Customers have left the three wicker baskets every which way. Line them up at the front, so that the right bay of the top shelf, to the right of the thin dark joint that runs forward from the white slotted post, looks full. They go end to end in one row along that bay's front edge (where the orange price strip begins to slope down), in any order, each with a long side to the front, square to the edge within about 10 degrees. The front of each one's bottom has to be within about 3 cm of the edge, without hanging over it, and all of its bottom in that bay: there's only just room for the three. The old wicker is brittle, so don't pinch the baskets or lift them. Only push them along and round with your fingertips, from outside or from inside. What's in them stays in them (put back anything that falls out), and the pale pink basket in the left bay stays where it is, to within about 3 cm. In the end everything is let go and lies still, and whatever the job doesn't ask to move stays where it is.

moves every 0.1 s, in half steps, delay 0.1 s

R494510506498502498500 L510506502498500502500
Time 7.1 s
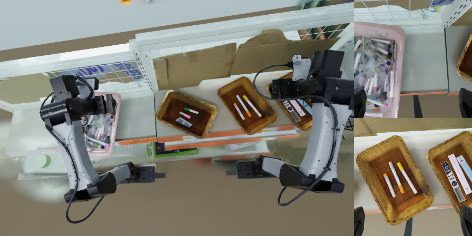C570 R581662333498588547600502501098 L404662326500588547600497505099

R487522511496502496500 L520514507498502504500
R477542523494502496500 L539528514496506504500
R472556531492504498500 L553534519496508504500
R474560531492506498500 L553532517496506502500
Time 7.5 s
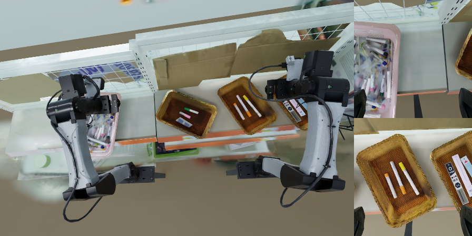C570 R577668336497589545600501504098 L411667328502590544600499500099

R472562531490508500500 L553532519496506502500
R470562533490508498500 L555536521496506502500
R468566535490506498500 L561542523494508502500
R479548525494506498500 L541534518
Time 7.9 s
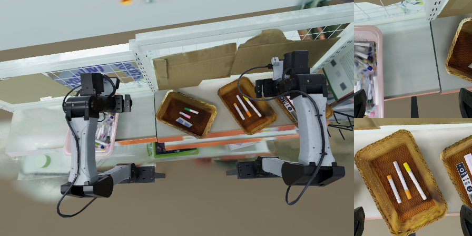C570 R571679342498592540600501504098 L421673331504591541600499492099

R479548523494508498500 L541532518496504502500
R474552531494506498500 L549534520496506502500
R468566537490506500500 L563542523494508502500
R479552525490506500500 L543534518496504502500
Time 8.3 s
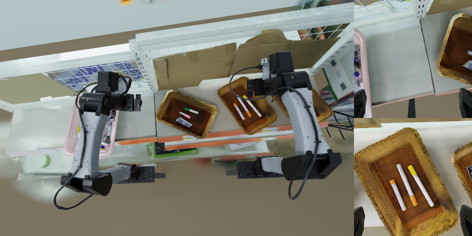C570 R567687346498593537600501503098 L428678333506592538599499488099

R477550523492506498500 L543534518496504502500
R472550531496504498500 L549534520496506502500
R464566536492504498500 L563544525494510502500
R477554523492504498500 L545536518494506504500
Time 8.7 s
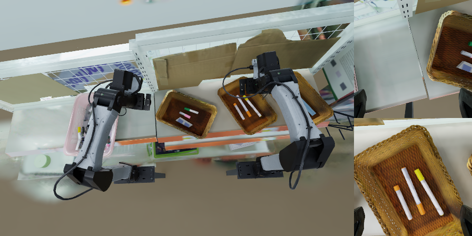C570 R562697351498595532600501503098 L439685337508594534598499482099

R479550521492504498500 L547536516496506504500
R477546527496504498500 L555536521498508502500
R468556535494504498500 L567544525496512502500
R473550527492504498500 L567552523492512504500
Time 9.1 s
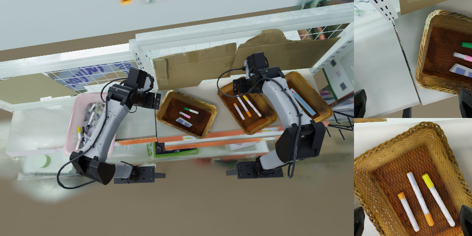C570 R557707355498596528600501503098 L448691339509595531597499476099

R481534519496504498500 L569548525492512504500
R487516521 L573542528496512502500
R491502520 L576532536500512500500
R495500512 L578524538502512500500
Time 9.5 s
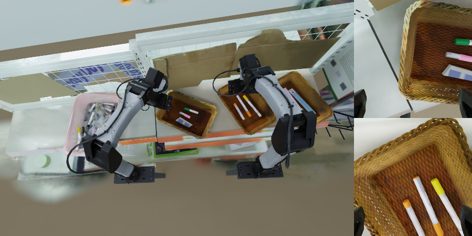C570 R555712357498597525600501502098 L458702341508597523595500468099

R498498510 L576522538502512500500
R498496510 L555510531504508498500
R498496510 L549508528504506498500
R498496510 L547502528504506498500
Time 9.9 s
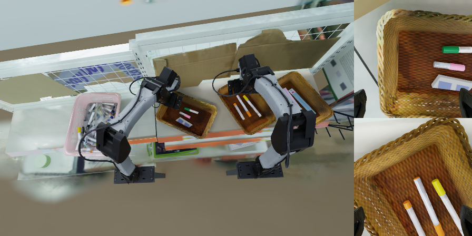C570 R555712357499597525600501501098 L467708344508598519593500463099

R498496510 L551504528504508498500
R500496508 L545508524504506498500
R500494508 L537504522504506498500
R500492506 L533498522506504496500
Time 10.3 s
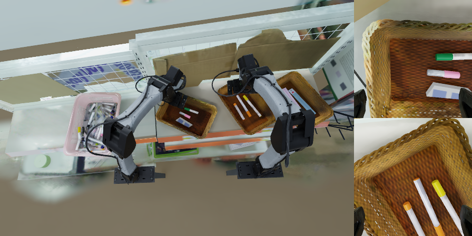C570 R555713357500597525600500501098 L472711346507598517592500460099

R498492506 L529492519506504496500
R498494506 L527492517506504496500
R498496504 L529494517504504496500
L529496517504504496500
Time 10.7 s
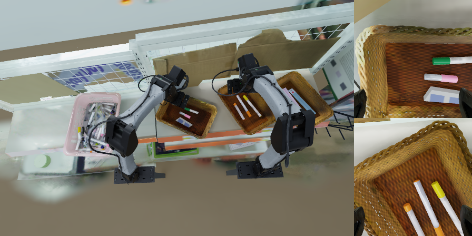C570 R555712358500596526600500501098 L474712347508598518591500459099

L531498518504506498500
L527496515504504498500
L523492513504504496500
L517490511504502496500
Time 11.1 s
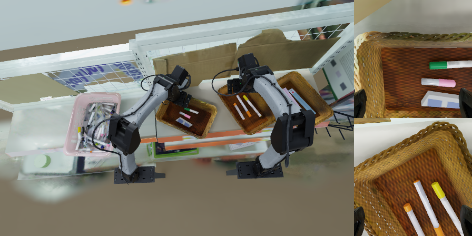C570 R555712358500596526600500501098 L476713348508598517591500458099

L515488511504502496500
L515488513504502496500
L515488513504502496500
L512490509
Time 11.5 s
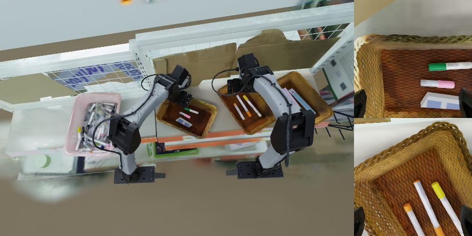C570 R555712358500596526600500501098 L477713349508598518591500458099

L508496502
L504500500
hold
hold
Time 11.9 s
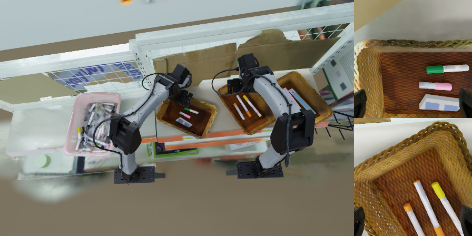C570 R555712358500596526600500501098 L478712350509598519590500457099

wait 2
R500512500 L500514502
R500524500 L500528502
R500554496 L498558500
R503584486492500498500 L490588490496502506500
R505588474486500497500 L485590481492502508500
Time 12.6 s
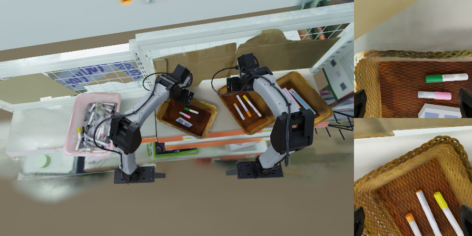C570 R554715362499595532600501501098 L480717352512597523590499457099

R503584474486500497500 L477582483492502508500
R499574480490500498500 L472568491494502506500
R477562485490500498500 L450554502498498504500
R457554484488500497500 L428548507500494502500
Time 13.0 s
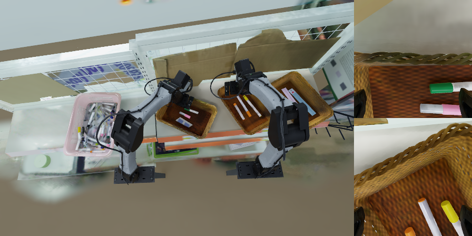C570 R552725362499596529600501501098 L479726352511597522590500456099

R445538475482502499500 L403532513506484498500
R445518473478504499500 L393512513514478495500
R461504482482506499500 L416490504514482495500
R455500478482504501500 L416476504514480497500
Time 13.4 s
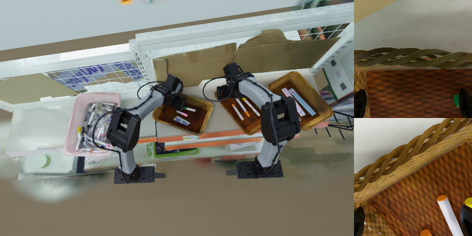C570 R543730358500598519600499503098 L466733355511596527594499465098

R448502463476504501500 L412478506516478497500
R448504463476504501500 L412484504514478499500
R440506459484504503500 L404488499510474500500
R438506453490504504500 L400488497508472502500
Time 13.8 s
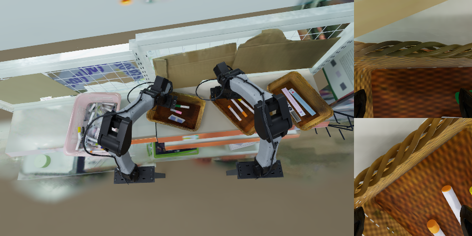C570 R535730354502600509600498503098 L456732357511593534596498473098

R446504453492504504500 L408488496506474502500
R447504445492504504500 L404488495504472502500
R449504439492506502500 L402488491502470502500
R457504442492506502500 L410488490502472502500
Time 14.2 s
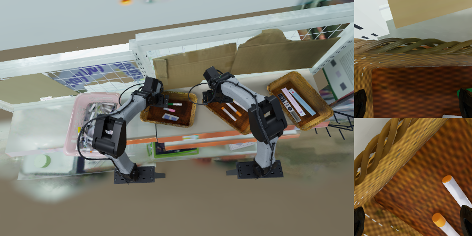C570 R524730349501600508600499503098 L444732357507593536599499485098

R457504432492506500500 L407488485498472502500
R460504424492506500500 L403490479492472502500
R469502430494506500500 L413490478492474502500
R469498428496506500500 L431486483494478502500
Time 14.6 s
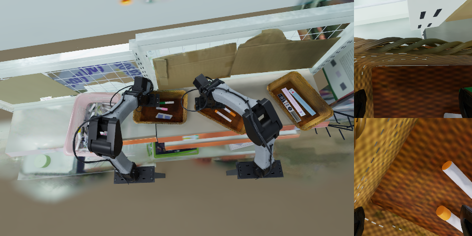C570 R516731341501600506600499504098 L432732356502594533600499496098

R470490424496506500500 L449484487498482502500
R475486435498506502500 L458480492500486500500
R473486431 L468478498502488500500
R476490425498506500500 L476478501504492500500
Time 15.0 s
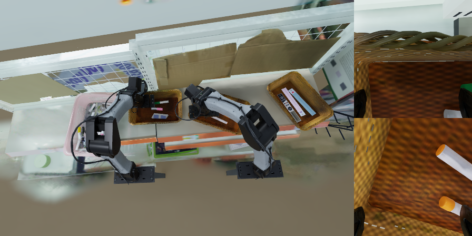C570 R508731331501600505600499503098 L426733354499596528600500503098

R483490435498506500500 L482476503506494500500
R491490445 L484478503506494500500
R500490458500508500500 L484478503506494500500
R519484473 L484478503506494500500
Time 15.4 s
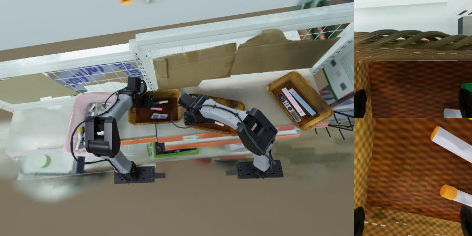C570 R503731323501600505600499502098 L425733354499596528600500504098

R535478488 L486478503506494500500
R562470505 L490482502506496500500
R583464516 L496492500
R579470516
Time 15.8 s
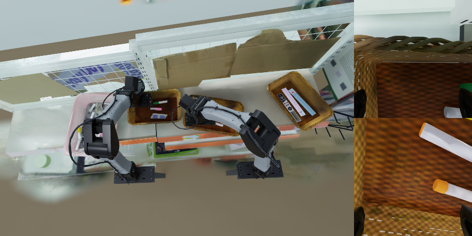C570 R507729324500600506600500499098 L424730355499595531600499506098

R581480516 L500504496
R587490514498492498500 L500506496
R599494517496492498500 L500506496
R576494508498492500500 L500506496
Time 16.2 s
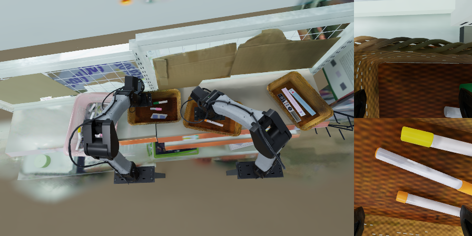C570 R519727329501600506600499497098 L424730355499595531600499506098

R570494505498492500500 L500506496
R576496508498492502500 L500506496
R587498516498492502500 L500504496
R593504519500492502500 L500504496
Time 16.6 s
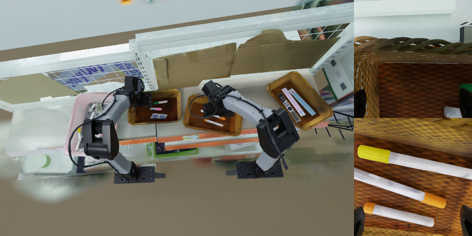C570 R530727333502600505600498497098 L424730355499595531600499506098

R587512514500490502500 L500504496
R576514506498490502500 L500504498
R564510511498490502500
R551506518498490502500
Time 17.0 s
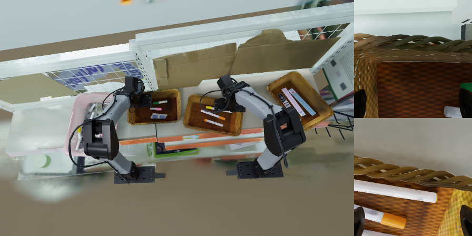C570 R542729338502600506600499497098 L424730354499595530600499506098

R536506540506490502500
R525506559512492501500
R515504561512494501500
R513502553510494498500
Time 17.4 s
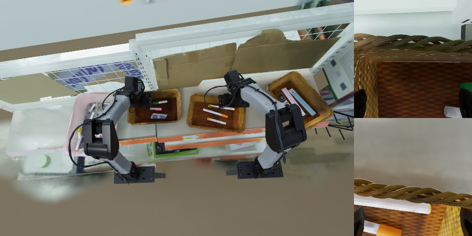C570 R546730347499599512600501499098 L424730354499595530600499506098

R512502547510496496500
R512500543510496496500
R514502535510498496500
R515502529508498496500
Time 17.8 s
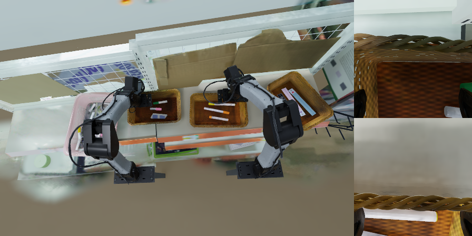C570 R545730354498598518600502501098 L424730354499595530600499506098

R515502525506498496500
R517502521504498496500
R519502521504500496500
R521500521506500496500
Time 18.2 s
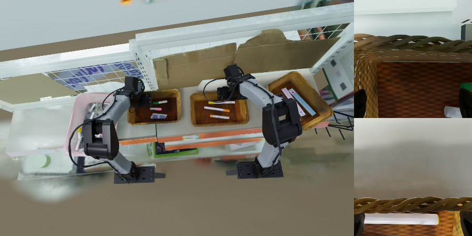C570 R545730357498598521600502501098 L424730354499595531600499506098

R521500521506500496500
R519502515
R518502509
R518502505
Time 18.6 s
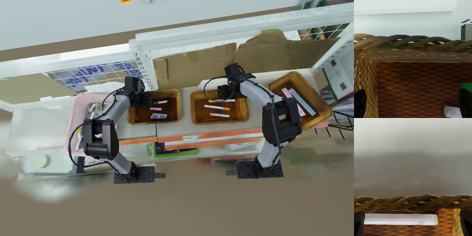C570 R545730359498597523600502501098 L424730354499595531600499506098

R516502505
R516500505
R518502505
R514500505
R510502502
hold
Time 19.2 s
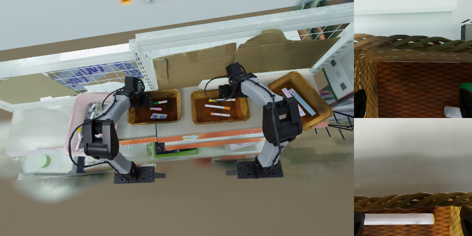C570 R547730360499597524600500501098 L424730354499595531600499506098

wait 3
R493496488
R487494477
R482472463
R476452451
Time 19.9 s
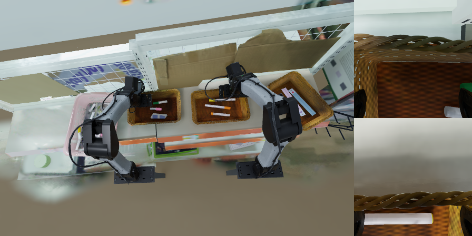C570 R547730360500597523600499501098 L424730354499595531600499506098

R478424449
R484406457
R513412479506504504500
R534420498508504504500
